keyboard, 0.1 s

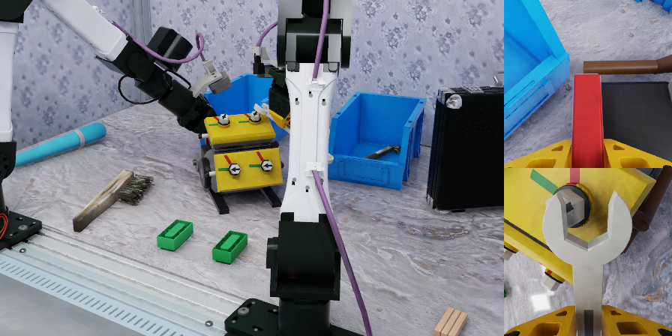R 56 357 1054, -30 95 5, 67 17 72, 14. L -73 427 1215, 73 65 20, 26 0 -96, 16. Camera 513, 0 39 92, 100 1 0

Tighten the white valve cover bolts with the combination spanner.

R> a3 f1 s1 x14 L> x16
